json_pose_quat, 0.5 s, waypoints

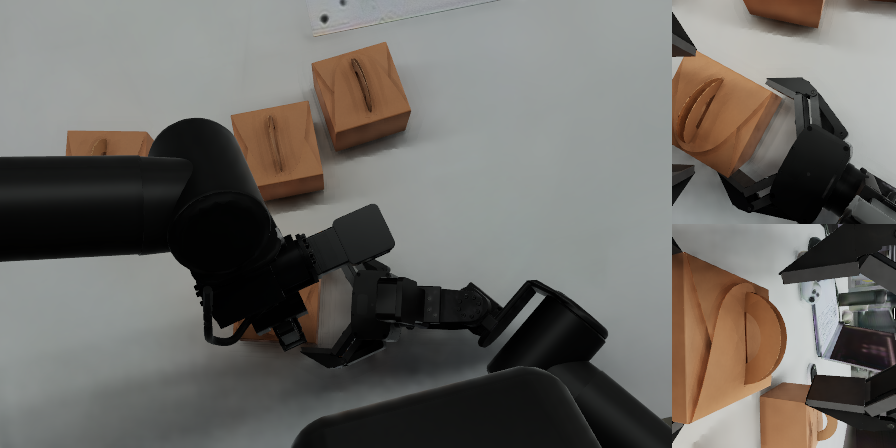R 236 66 44, 25 92 -31, 97 -26 1, 102. L 242 89 134, 0 0 -100, -97 -23 0, 79. Camera 148 39 1050, 17 -4 -98, -20 -98 0
{"right": {"position": [0.236, 0.066, 0.044], "rotation": [0.356, -0.641, -0.495, -0.467], "gripper": 0.102}, "left": {"position": [0.242, 0.089, 0.134], "rotation": [0.001, -0.783, 0.622, -0.002], "gripper": 0.079}}

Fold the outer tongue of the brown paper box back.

{"right": {"position": [0.237, 0.072, 0.044], "rotation": [0.356, -0.640, -0.496, -0.466], "gripper": 0.089}, "left": {"position": [0.243, 0.089, 0.134], "rotation": [0.001, -0.934, 0.358, -0.003], "gripper": 0.078}}
